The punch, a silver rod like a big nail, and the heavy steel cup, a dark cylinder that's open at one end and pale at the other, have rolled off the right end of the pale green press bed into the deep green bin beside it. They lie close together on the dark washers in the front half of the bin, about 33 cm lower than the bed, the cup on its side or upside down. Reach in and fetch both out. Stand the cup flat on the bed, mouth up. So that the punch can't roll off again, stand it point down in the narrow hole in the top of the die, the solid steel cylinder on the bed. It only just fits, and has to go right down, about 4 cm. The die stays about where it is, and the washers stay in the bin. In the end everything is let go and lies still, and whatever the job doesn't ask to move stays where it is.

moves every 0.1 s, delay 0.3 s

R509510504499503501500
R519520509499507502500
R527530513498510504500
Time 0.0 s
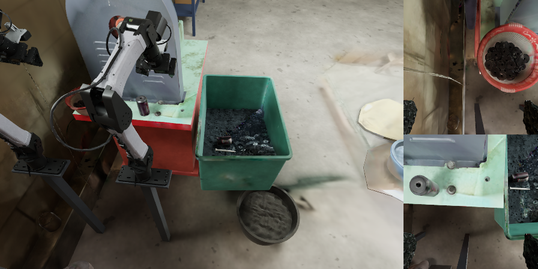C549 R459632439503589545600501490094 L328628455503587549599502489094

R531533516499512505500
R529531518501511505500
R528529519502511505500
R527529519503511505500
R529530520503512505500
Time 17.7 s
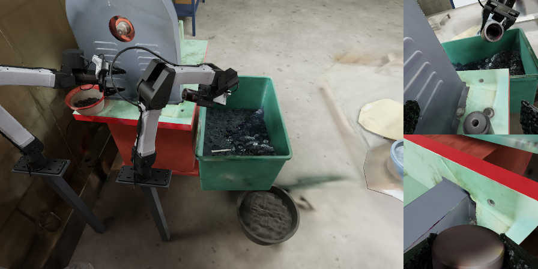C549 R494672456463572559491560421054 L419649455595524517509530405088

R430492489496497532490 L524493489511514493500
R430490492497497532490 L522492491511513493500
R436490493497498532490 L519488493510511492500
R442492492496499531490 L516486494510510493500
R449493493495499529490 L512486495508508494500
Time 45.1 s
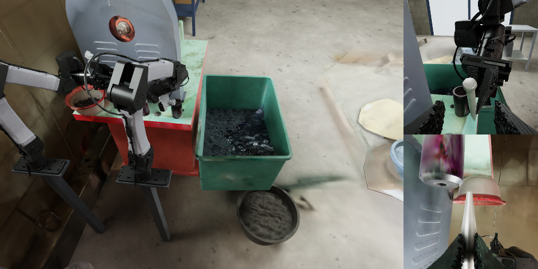C549 R432663451421553530467503406011 L415642452600502499499501400045

R483465506513499508490
R486466505513500508490
R489466504512500507490
R490467502512500507490
R491466502512500507490
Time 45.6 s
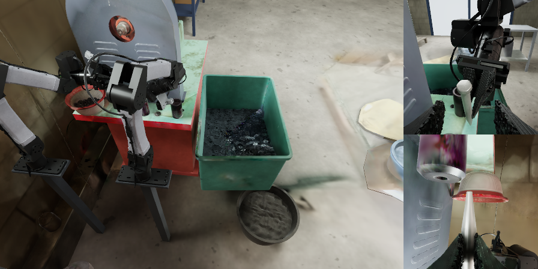C549 R430663453420551530467504406011 L415642452600502499499501400045

R491466502513500506490
R491466501512500506490
R491469500511499506490
R493476500508499505490
R496486501505499505490
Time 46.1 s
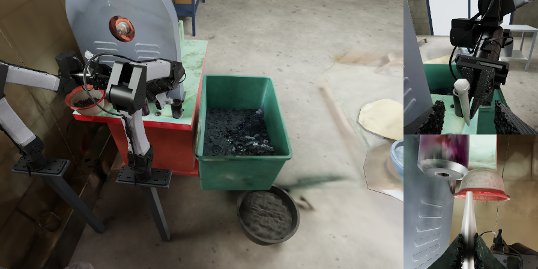C549 R429661454419549532466505406011 L415642452600502499499501400045

R498493501503500503490
R499495501
R500498501
hold
hold
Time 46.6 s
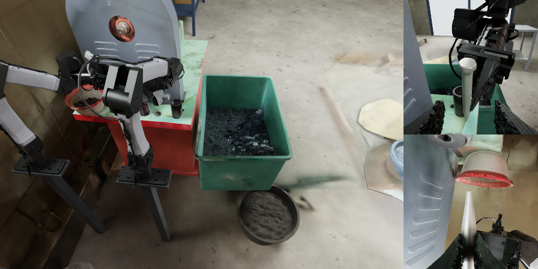C549 R427655453417543535466511407011 L415642452600502499499501400045

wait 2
L509501501501500502500
L517501502
L517501502
L520500504501499503500
L519500507501498503500
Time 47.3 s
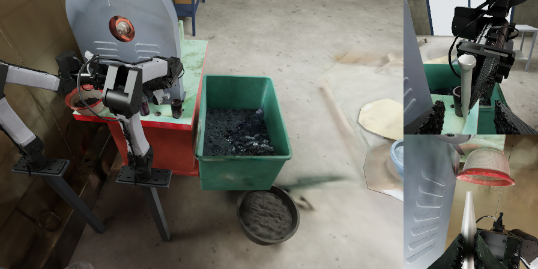C549 R427654454417542536466512407011 L415642452600502499499501400045

L520500508502498503500
L515501507501498503500
L513502507500498503500
L512500506
L514499506501499502500
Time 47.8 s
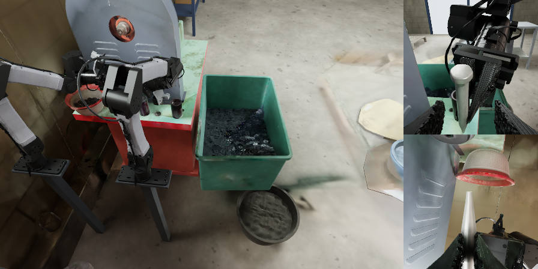C549 R427654454417542536466512407011 L421643452600504499498503400045

L513500505
L513500505
L513500505501500503500
L511499505
L509498505
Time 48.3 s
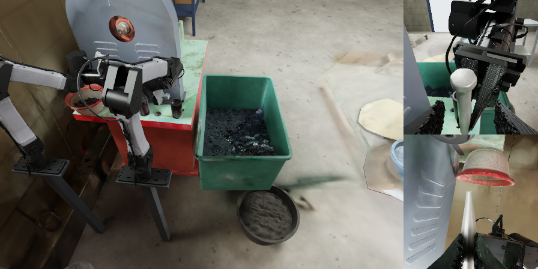C549 R427654454417542536466512407011 L424643452600506500500503400045

L506499504500500501460
L506500504500500501460
L506499504500500501475
L506499502500500501489
L505499502500500501489
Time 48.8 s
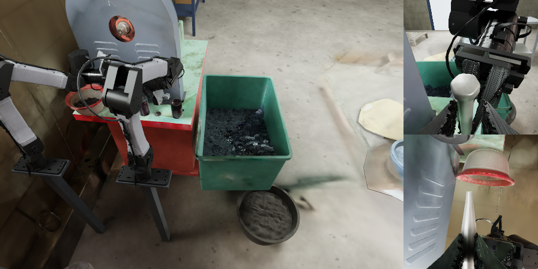C549 R427654454417542536466512407011 L426643453600507500500504400018

L504499500501501500489
L504499500
L504499500
L503499499
R499500498 L503499499
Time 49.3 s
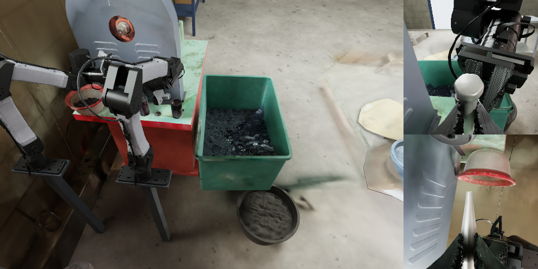C549 R427654454417542536465511407011 L427643454600508500500504400012

R498500498 L503499499
R498500498 L503499499
R498500498 L502499499
R498500498 L502499499
R498500498500499500529 L502499499
R498500498500499500529 L502499499
R498500498500499500522 L502498499
L498495502
L497494503
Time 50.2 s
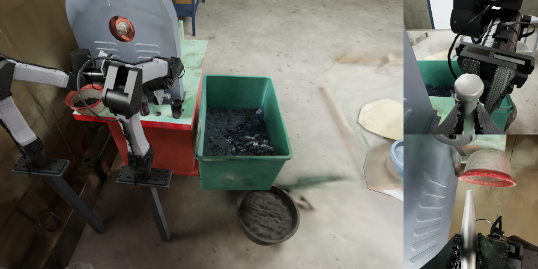C549 R427654454417542537465512407028 L428644453600509500499503400012

L497494503
R511499495 L498494502
R522496492 L498494501
R534493489500500496500 L498495501
R542491489501500492500 L498495501
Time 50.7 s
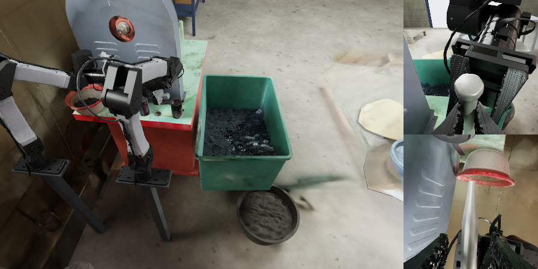C549 R427654453417542536466513407039 L428645453600509499499503400012

R530496490500499492500 L498495501
R521497491500498488540 L498498504501498501490
R516496494500497485540 L499500507500496504490
R517490500502497481535 L499503509499495506490
R517485503504498478515 L499508510498494509490
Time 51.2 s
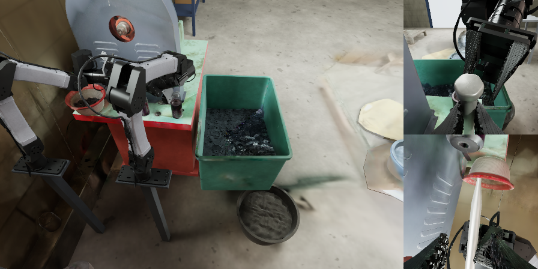C549 R438650450420546539465518408049 L428644453600509499499503400012

R516483504504499477508 L498512510497494511490
R514482503504499477500 L497514510496493511490
R510487502502499483500 L497512506497495509490
R510490503501500484500 L497513505496496508490
R510492504501500486500 L498511504497496508490
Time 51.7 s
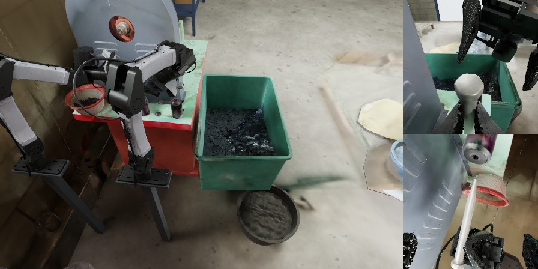C549 R443646450431560539474530408093 L429645457599515506505504400012

R510490506502500486500 L498509504497497507490
R509490505502501488500 L498508503497498506490
R509492506502501489500 L499509502497498506490
R509492506502501490500 L499510502497498506490
R509490508502501489500 L499511502497498506490
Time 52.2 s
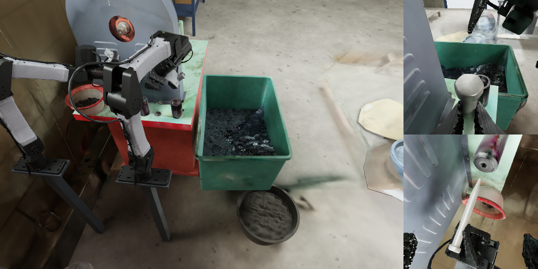C549 R445642451440569540482537409093 L428647460597523511511503401012

R508492507502502491500 L499512502497498506490
R507495506501502494500 L500512502496498506490
R507499504500502496500 L500511501497499505490
R506498504500502496500 L501511499497500504490
R506498504500502496500 L501511498497501504490
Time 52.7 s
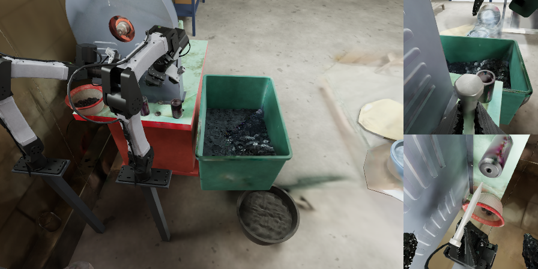C549 R445639452446573541487541410093 L428648462595528515514504401012

R506498505500502496500 L501511497497501503490
R505498505501502497500 L501510497497501503490
R504499504 L501510497497501502490
R503501503 L502510497497501502490
R502500503 L501508498497501502490
